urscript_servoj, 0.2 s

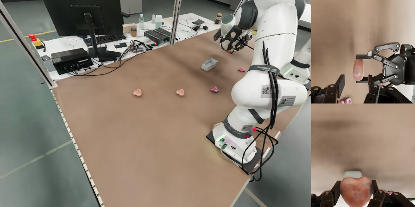R joints 9 15 14 -134 75 142 47, 465 -205 110, -1 70 -71, -100 -1 -1, 59. L joints -36 41 -20 -92 -47 160 -7, 466 -151 162, 1 -70 -71, 1 -71 70, 46. Camera -2 1097 673, 48 -46 -75, -63 -78 8
servoj([0.1607, 0.2544, 0.2480, -2.3331, 1.3084, 2.4717, 0.8151]) # right
rq_move(83) # right
servoj([-0.6362, 0.7162, -0.3576, -1.6038, -0.8202, 2.7903, -0.1280]) # left
rq_move(122) # left

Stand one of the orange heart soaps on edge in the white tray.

servoj([0.1607, 0.2544, 0.2474, -2.3331, 1.3084, 2.4718, 0.8165]) # right
rq_move(200) # right
servoj([-0.6451, 0.7347, -0.3556, -1.5856, -0.8167, 2.7942, -0.1283]) # left
rq_move(121) # left
